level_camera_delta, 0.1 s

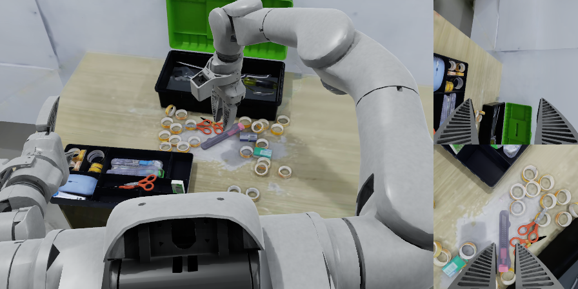R 14 833 801, -5 100 4, -57 -6 82, 34. L -326 626 586, -10 36 93, -5 -93 35, 119. Camera 903, 0 76 65, 100 0 0

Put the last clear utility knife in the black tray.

R503504500500499499501
